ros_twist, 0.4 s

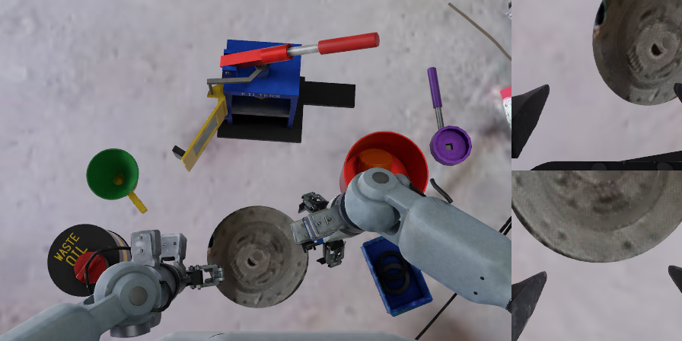R 244 -81 48, -10 28 -96, 94 34 0, 101. L 171 135 106, 13 -26 -96, 5 -96 27, 101. Camera 127 26 1329, 19 0 -98, 0 -100 0

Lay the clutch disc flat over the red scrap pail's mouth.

right_twist: {linear: {x: 0.000, y: 0.000, z: 0.000}, angular: {x: 0.00, y: 0.00, z: 0.00}}
right_gripper: {position: 0.101}
left_twist: {linear: {x: 0.025, y: -0.104, z: -0.089}, angular: {x: -0.16, y: 0.21, z: 0.58}}
left_gripper: {position: 0.101}
